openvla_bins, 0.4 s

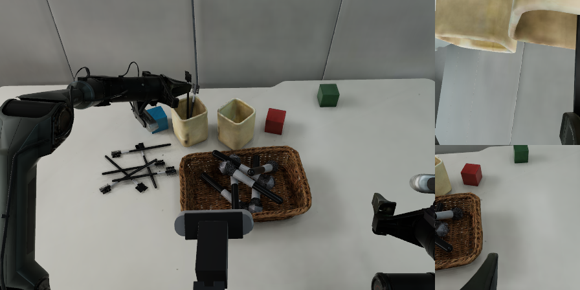R 310 93 645, 2 -31 95, 100 7 0, 101. L -84 -143 1015, 81 -10 58, -54 -52 66, 4. Camera 834, 0 -66 -75

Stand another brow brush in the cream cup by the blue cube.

128 128 128 128 128 128 254 128 132 132 128 127 127 0
